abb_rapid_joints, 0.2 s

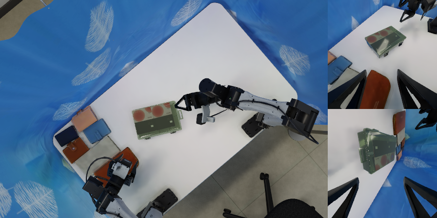R joints 28 79 37 -2 -29 -115, 273 -75 116, 33 72 -61, 26 55 79, 97. L joints 19 77 45 -54 52 79, 244 252 132, 29 -74 -61, -90 -43 8, 66. Camera 273 27 1459, 3 -2 -100, -64 -76 -1
T_ROB_R: MoveAbsJ [27.6,79.2,37.1,-2.2,-29.2,-115.1], vmax, fine, tool0;
T_ROB_R: g_MoveTo 96.7;
T_ROB_L: MoveAbsJ [18.5,76.9,45.1,-53.9,52.4,78.9], vmax, fine, tool0;
T_ROB_L: g_MoveTo 66.1;

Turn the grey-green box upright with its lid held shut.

T_ROB_R: MoveAbsJ [26.7,80.5,38.7,-3.6,-28.8,-116.9], vmax, fine, tool0;
T_ROB_R: g_MoveTo 97.0;
T_ROB_L: g_MoveTo 65.7;
